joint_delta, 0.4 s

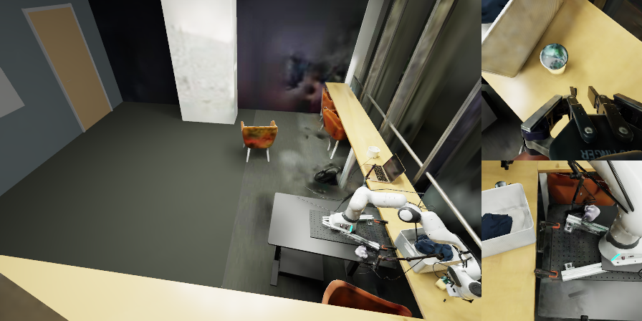R joints -24 57 -32 -69 58 106 60, 610 -430 122, 29 38 -88, 79 -61 0, 29. Camera -586 -1396 1734, -21 75 -63, 96 27 0

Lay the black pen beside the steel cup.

R505495499489499509502501
